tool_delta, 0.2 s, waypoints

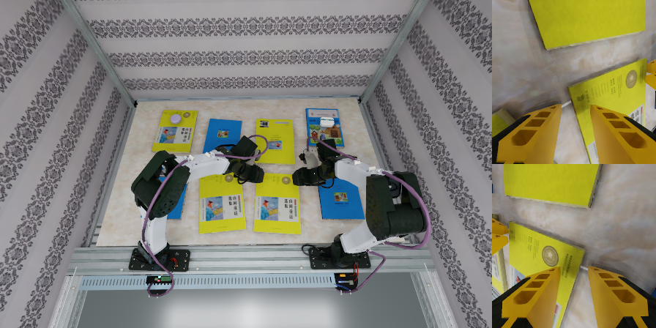R 201 827 390, -45 87 19, 89 41 20, 38. L 27 827 403, 46 88 12, 86 -41 -32, 38. Camera 848, -1 87 49, 100 1 0

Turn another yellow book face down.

R500495502500499500500 L486503517501494499499
